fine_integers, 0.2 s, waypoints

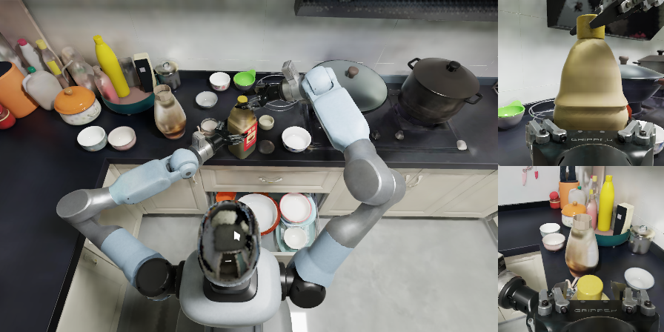R 584 -8 292, 27 81 -52, 95 -31 1, 64. L 586 -18 169, 73 -67 -9, -68 -74 0, 86. Camera -157 -27 980, 55 -2 -83, 1 -100 3
58407,-785,29227,-18810,-13711,-10688,6395,58580,-1846,16859,18820,-7335,17139,8625

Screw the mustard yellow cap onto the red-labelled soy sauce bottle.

58526,-738,29227,-17718,-13783,-10951,6400,59054,-1349,16853,17745,-8517,16289,4659
